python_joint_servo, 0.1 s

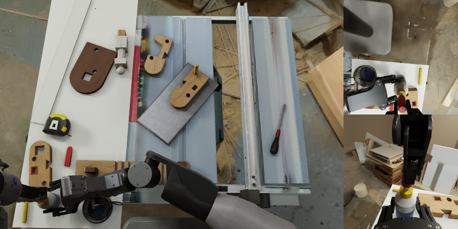R joints 31 -3 -68 -73 19 9 38, 235 340 55, -22 94 -26, 97 23 0, 42. L joints -19 112 26 -129 9 -52 -64, 236 343 135, 0 1 -100, -12 99 1, 18. Camera 172 32 909, 33 0 -95, 1 -100 0
right.servo_j([0.542, -0.051, -1.193, -1.272, 0.327, 0.155, 0.668])
right.gripper.move(0.042)
left.servo_j([-0.340, 1.951, 0.462, -2.250, 0.155, -0.902, -1.115])
left.gripper.move(0.018)

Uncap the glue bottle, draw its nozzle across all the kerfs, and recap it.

right.gripper.move(0.000)
left.servo_j([-0.338, 1.935, 0.474, -2.248, 0.173, -0.896, -1.110])
left.gripper.move(0.000)
